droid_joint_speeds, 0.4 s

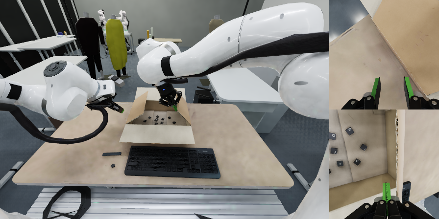R joints 20 22 26 -88 -25 88 53, 485 -86 169, -1 -43 -90, -2 -90 43, 0. L joints -21 -21 -1 -155 0 169 15, 482 219 160, 53 -22 -82, -52 -85 -12, 43. Camera -53 -23 574, 79 -1 -61, 0 -100 2

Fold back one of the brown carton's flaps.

[-0.21, -0.39, -0.05, -0.34, 0.17, 0.16, -0.26, 1.00, 0.00, 0.00, 0.00, 0.00, 0.00, 0.00, 0.00, 1.00]
